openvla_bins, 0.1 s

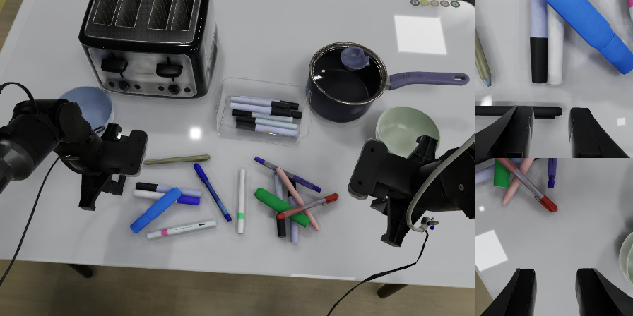R 228 54 536, -4 19 98, 41 -89 19, 26. L -227 41 667, 13 42 90, -17 90 -40, 23. Camera 692, 0 -42 -91

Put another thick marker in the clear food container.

128 128 128 128 128 128 78 128 128 128 128 128 128 68
